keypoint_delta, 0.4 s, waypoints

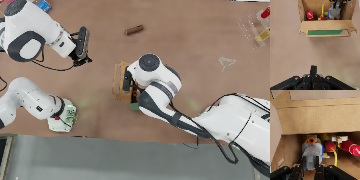R 49 833 224, 0 100 0, 8 0 100, 23. L -217 701 340, 34 94 -1, -5 0 -100, 0. Camera 1114, 1 96 26, 100 -1 0

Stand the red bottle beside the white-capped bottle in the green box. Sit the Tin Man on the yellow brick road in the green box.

R500544501502501524498501478 L500500500500500495501500504
